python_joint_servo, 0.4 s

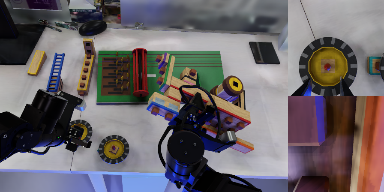R joints 52 84 38 42 64 114, 339 -114 218, 98 -19 -6, 1 34 -94, 31. L joints -23 74 45 -29 -3 -4, 293 190 77, 47 -15 -87, -31 -95 0, 32. Camera -1 -2 701, 57 1 -82, 8 -100 4
right.servo_j([0.914, 1.471, 0.671, 0.735, 1.118, 1.989])
right.gripper.move(0.031)
left.servo_j([-0.401, 1.283, 0.777, -0.502, -0.060, -0.068])
left.gripper.move(0.032)

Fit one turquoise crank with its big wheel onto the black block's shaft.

right.gripper.move(0.000)
left.servo_j([-0.392, 1.386, 0.754, -0.368, -0.057, -0.066])
